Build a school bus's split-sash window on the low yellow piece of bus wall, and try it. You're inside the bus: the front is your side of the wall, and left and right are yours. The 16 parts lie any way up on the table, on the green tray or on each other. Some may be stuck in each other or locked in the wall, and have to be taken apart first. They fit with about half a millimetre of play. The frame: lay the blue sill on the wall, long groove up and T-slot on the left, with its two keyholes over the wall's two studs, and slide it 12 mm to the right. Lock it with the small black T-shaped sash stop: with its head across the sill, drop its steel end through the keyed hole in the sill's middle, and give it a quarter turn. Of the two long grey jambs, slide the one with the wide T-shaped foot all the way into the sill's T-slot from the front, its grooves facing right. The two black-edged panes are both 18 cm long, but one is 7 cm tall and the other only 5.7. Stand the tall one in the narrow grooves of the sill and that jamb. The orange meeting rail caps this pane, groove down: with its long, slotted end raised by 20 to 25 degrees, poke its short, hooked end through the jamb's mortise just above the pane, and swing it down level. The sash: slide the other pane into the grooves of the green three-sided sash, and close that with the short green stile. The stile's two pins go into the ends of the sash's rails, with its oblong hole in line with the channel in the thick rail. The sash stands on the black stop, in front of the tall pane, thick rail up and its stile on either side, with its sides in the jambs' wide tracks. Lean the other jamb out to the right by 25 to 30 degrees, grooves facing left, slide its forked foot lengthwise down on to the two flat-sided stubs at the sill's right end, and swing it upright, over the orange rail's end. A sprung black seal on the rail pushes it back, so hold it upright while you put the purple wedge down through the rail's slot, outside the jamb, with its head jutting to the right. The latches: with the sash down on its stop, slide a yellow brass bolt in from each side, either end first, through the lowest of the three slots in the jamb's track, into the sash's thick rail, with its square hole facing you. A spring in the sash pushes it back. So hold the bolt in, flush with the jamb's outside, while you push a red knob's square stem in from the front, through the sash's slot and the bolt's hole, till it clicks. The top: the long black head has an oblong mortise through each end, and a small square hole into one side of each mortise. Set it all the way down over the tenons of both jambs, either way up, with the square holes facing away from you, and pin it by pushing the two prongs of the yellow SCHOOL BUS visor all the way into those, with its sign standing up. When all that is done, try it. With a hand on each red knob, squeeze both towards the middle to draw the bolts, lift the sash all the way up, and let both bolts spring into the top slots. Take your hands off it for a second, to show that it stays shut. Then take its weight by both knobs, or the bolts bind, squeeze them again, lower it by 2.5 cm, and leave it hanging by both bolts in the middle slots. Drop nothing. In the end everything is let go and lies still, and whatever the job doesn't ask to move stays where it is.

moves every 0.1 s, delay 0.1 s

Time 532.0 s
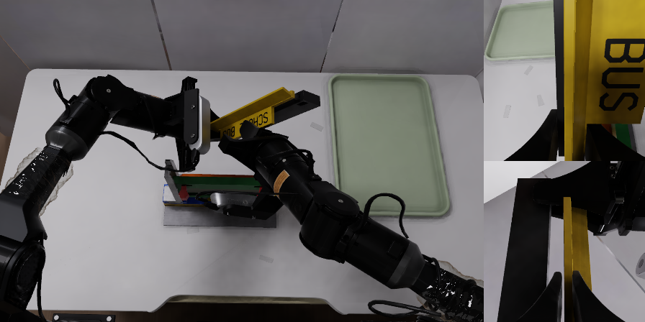C568 R504646323457548577420440492006 L498670331579561508500512401016

R499497499
hold
hold
hold
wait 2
